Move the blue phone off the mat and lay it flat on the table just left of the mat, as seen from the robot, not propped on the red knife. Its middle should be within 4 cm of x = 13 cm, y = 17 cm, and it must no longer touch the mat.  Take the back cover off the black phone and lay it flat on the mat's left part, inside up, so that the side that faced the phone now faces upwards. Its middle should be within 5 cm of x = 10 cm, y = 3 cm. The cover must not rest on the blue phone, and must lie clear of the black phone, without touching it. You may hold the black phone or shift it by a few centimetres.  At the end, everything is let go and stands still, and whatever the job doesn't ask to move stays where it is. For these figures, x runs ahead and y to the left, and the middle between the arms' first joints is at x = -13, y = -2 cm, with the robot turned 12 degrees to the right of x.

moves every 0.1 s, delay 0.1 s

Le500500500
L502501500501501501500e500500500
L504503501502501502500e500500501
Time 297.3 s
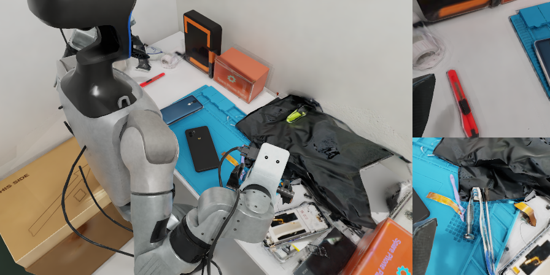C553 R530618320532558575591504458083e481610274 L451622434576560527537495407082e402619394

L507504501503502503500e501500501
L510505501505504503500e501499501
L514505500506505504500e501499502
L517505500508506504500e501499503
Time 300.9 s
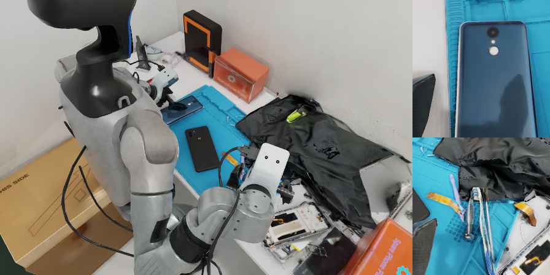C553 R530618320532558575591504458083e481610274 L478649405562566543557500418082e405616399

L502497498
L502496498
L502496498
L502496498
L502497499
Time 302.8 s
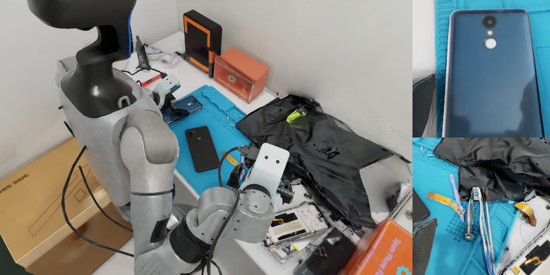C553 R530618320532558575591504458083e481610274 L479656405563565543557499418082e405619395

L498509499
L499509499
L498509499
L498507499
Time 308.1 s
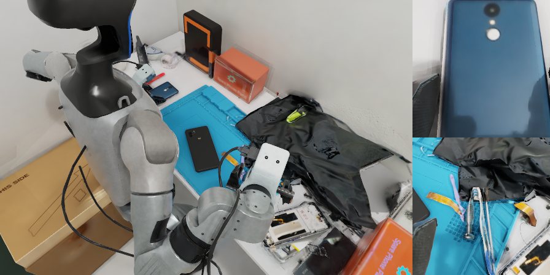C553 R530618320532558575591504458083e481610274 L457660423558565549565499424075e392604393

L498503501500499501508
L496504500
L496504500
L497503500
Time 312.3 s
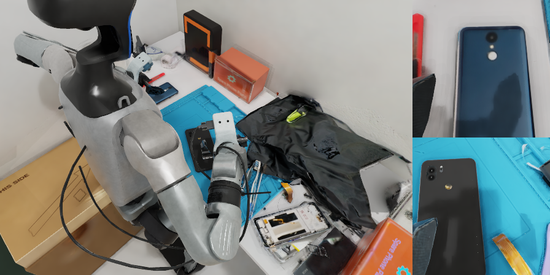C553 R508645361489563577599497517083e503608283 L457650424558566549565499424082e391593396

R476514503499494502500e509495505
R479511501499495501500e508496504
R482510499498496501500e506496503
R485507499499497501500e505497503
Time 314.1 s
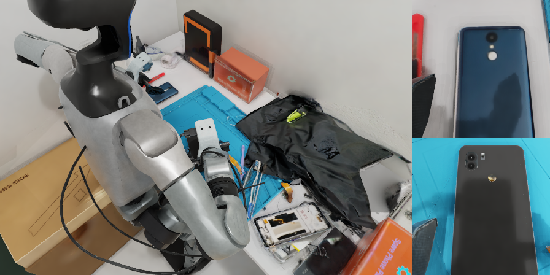C553 R497652361481565573597500525083e507605285 L457650424558566549565499424082e391593396

R500503501
R501507501
R501509501
R502510500
R501509501499501500500
R501508501
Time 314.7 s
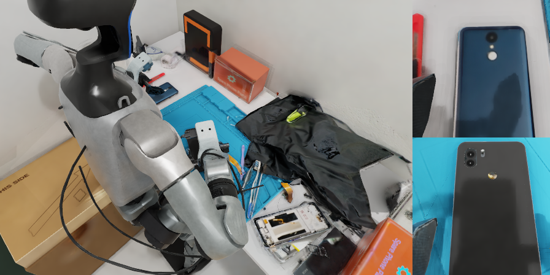C553 R497655361481565573597500524083e507606285 L457650424558566549565499424082e391593396

R501506500
R502507499
R501506500
R501507500
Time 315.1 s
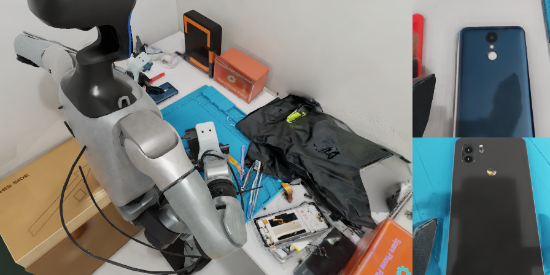C553 R497656362482566573597501524083e506608286 L457650424558566549565499424082e391593396

R501507500
R501507500
R500507500
R500507500
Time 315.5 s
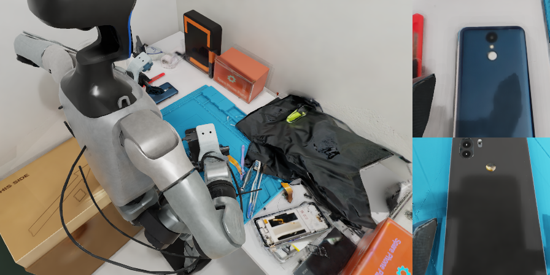C553 R497658362482566573597501524083e506609286 L457650424558566549565499424082e391593396

R500507500
R500507500
R500506500
R500505500
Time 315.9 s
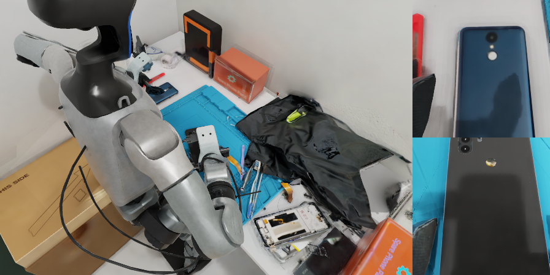C553 R497660362482566573597501523083e506609286 L457650424558566549565499424082e391593396

R500503500
R499502500
hold
hold
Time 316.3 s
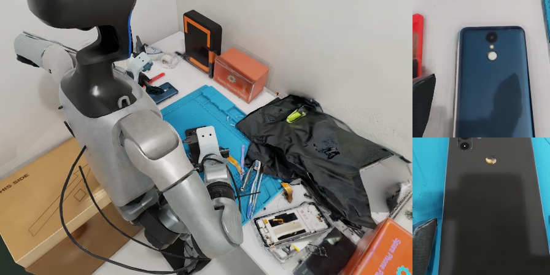C553 R497661362482566573597501524083e505610286 L457650424558566549565499424082e391593396

hold
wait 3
R500502500
R500502500500500500494
R500502499500500500494
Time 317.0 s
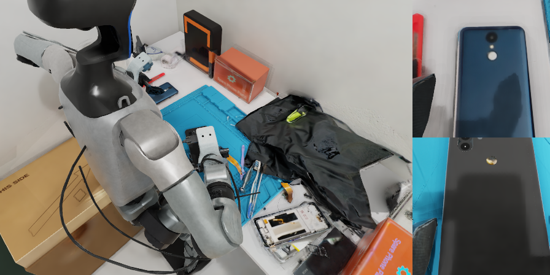C553 R497661362482565574597500524082e505610286 L457650424558566549565499424082e391593396

R499502499499500500488
R499501499499500500488
R499501498499500500488
R499501498499500500494
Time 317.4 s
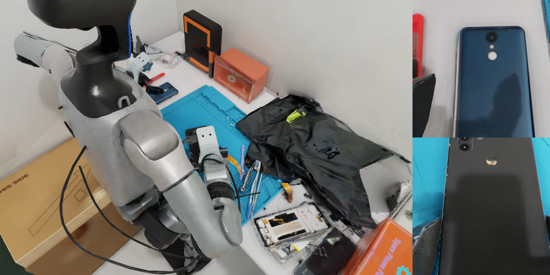C553 R498661362482565574597500524076e505610286 L457650424558566549565499424082e391593396

R499501498499500500494
R500497499499500500494
R500492499500500500504
R501483499
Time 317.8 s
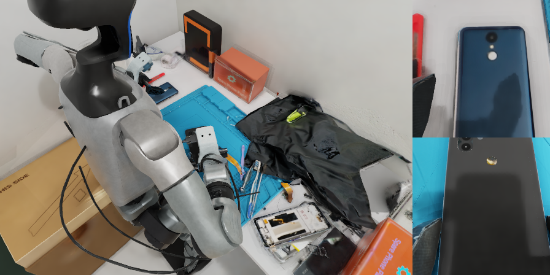C553 R497661362482566573597500524076e505610286 L457650424558566549565499424082e391593396

R501475501
R501478503
R501486505
R502493505
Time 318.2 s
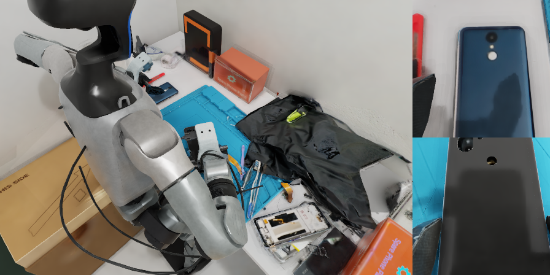C553 R497656361482567572597501524076e507607285 L457650424558566549565499424082e391593396

R502495504
R502494504
R502494504
R502495503
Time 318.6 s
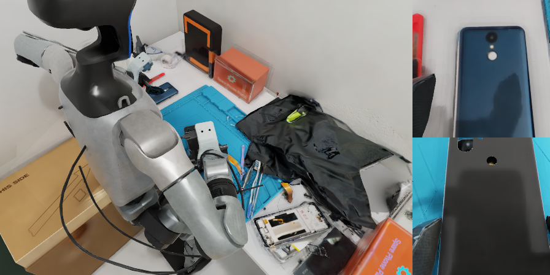C553 R497655361482567572597501524076e507607285 L457650424558566549565499424082e391593396

R501497502
R501499501
hold
hold
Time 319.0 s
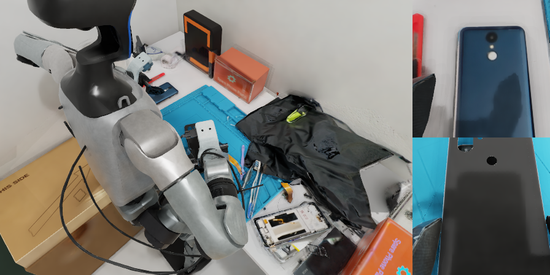C553 R497654361482566573597500524076e507607285 L457650424558566549565499424082e391593396

hold
hold
R500494505503501506500 L507494497497501494500
R500489509506502513500 L514487493495502488500
R500484513509503519500 L520481490492503483500
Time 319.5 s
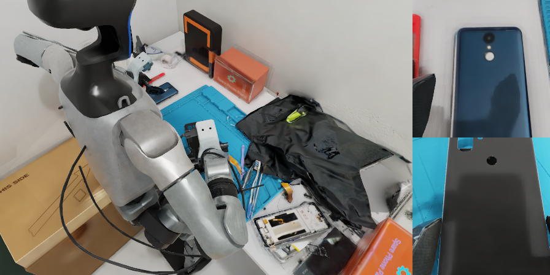C553 R497653362480564575597502524076e507607285 L458649423560565547564496424082e391593395

R500481515510503521500 L524478489492503481500
R500480515511503522500 L524478489492503480500
R501480515511503522500 L524478489491504480500
R502480515511504522500 L523478488491504480500
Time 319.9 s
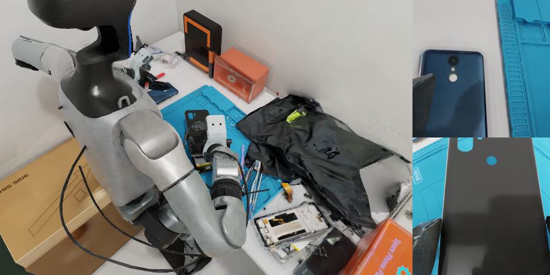C553 R497647367469549582595523522076e506609286 L465643419574554539559475423082e390594394

R502480515511504521500 L523478488491504480500
R501480514511504521500 L523478488491503480500
R501479514511503521500 L522480486491504481500
R502479514511503522500 L522480486490504481500
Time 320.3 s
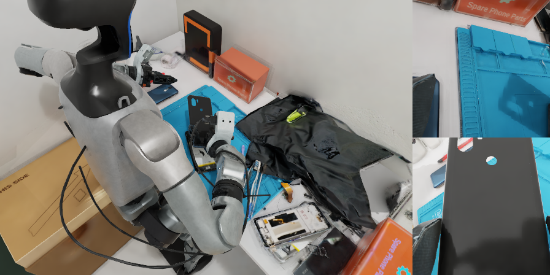C553 R496641372463529588587543523076e505613288 L473635416587539531547455425082e390599392

R502479515511503522500 L522480485490505481500
R502480515511503522500 L522480486490505481500
R502480514511503522500 L520482487490504481500
R502480514511503522500 L520482487490504482500
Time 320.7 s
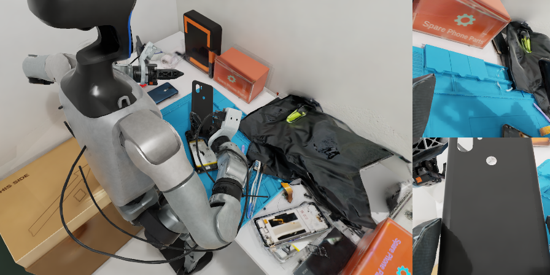C553 R496634377461508592575560527076e503617292 L481627411595520523530437429082e392606391

R502479513511503522500 L520482486490504482500
R502479514511503521500 L521482486491504482500
R502479513511503522500 L520482486491504481500
R502479514511503522500 L520482486491505482500
